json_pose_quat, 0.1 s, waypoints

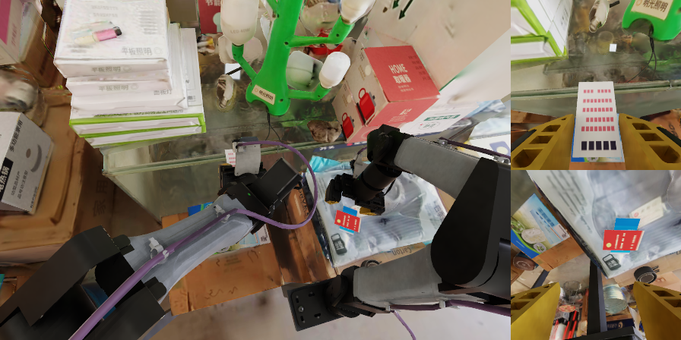R 199 -371 11, -14 5 -99, -49 -87 2, 76. L 340 -102 60, 79 2 -62, -5 -99 -9, 44. Camera 95 -22 615, 37 -20 -91, -23 -97 12
{"right": {"position": [0.199, -0.371, 0.011], "rotation": [0.007, -0.964, 0.255, 0.075], "gripper": 0.076}, "left": {"position": [0.340, -0.102, 0.060], "rotation": [0.030, -0.898, 0.040, -0.437], "gripper": 0.044}}

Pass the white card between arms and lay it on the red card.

{"right": {"position": [0.184, -0.335, 0.028], "rotation": [0.024, -0.956, 0.274, 0.100], "gripper": 0.069}, "left": {"position": [0.333, -0.113, 0.072], "rotation": [-0.044, -0.891, 0.108, -0.440], "gripper": 0.042}}
